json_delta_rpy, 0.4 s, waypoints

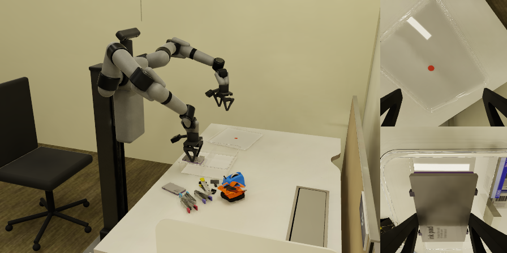R 355 -48 73, 6 1 -100, -2 100 1, 55. L 362 413 196, 0 0 -100, -71 70 0, 89. Camera 943 -1638 850, -34 88 -34, 93 36 0

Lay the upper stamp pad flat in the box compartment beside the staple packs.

{"right": {"position": {"x": -2.2, "y": -0.5, "z": -35.8}, "rotation": {"roll": -0.3, "pitch": 0.5, "yaw": 0.0}, "grip": 0.49}, "left": {"position": {"x": 0.0, "y": 0.1, "z": 0.0}}}
